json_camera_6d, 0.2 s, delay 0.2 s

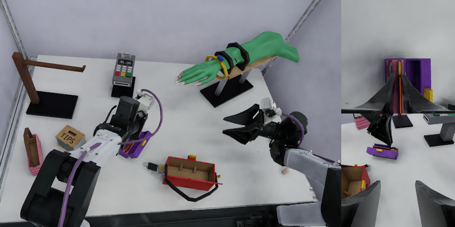R 192 37 835, -96 -28 -5, 19 -77 61, 50. L -120 53 904, 24 -15 96, 88 45 -15, 11. Camera 859, 18 -57 -80
{"right": {"position": [0.192, 0.037, 0.835], "rotation": [0.214, -0.574, -0.790, 0.193, -0.768, 0.611], "gripper": 0.050}, "left": {"position": [-0.120, 0.053, 0.904], "rotation": [0.408, -0.880, -0.243, 0.881, 0.450, -0.150], "gripper": 0.011}}

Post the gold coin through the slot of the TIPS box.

{"right": {"position": [0.192, 0.038, 0.835], "rotation": [0.214, -0.576, -0.789, 0.194, -0.766, 0.613], "gripper": 0.050}, "left": {"position": [-0.115, 0.052, 0.915], "rotation": [0.420, -0.888, -0.189, 0.886, 0.446, -0.125], "gripper": 0.011}}
